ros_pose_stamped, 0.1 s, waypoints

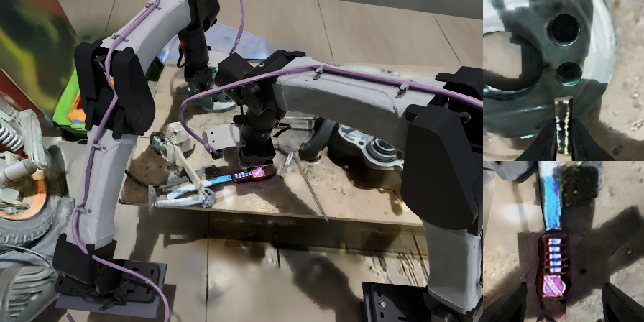R 265 51 79, -6 23 -97, 95 30 1, 54. L 483 181 63, 1 -1 -100, -99 -17 -1, 10. Camera -31 10 618, 47 8 -88, 9 -99 -4
right_pose: {position: {x: 0.2651, y: 0.0514, z: 0.0792}, orientation: {x: -0.587, y: -0.801, z: -0.075, w: 0.092}}
right_gripper: {position: 0.0536}
left_pose: {position: {x: 0.4831, y: 0.1813, z: 0.0633}, orientation: {x: -0.763, y: 0.646, z: -0.007, w: 0.001}}
left_gripper: {position: 0.0096}

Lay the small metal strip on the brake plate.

right_pose: {position: {x: 0.2600, y: 0.0517, z: 0.0767}, orientation: {x: -0.584, y: -0.802, z: -0.069, w: 0.104}}
right_gripper: {position: 0.0544}
left_pose: {position: {x: 0.4833, y: 0.1794, z: 0.0648}, orientation: {x: -0.762, y: 0.648, z: -0.011, w: 0.000}}
left_gripper: {position: 0.0000}
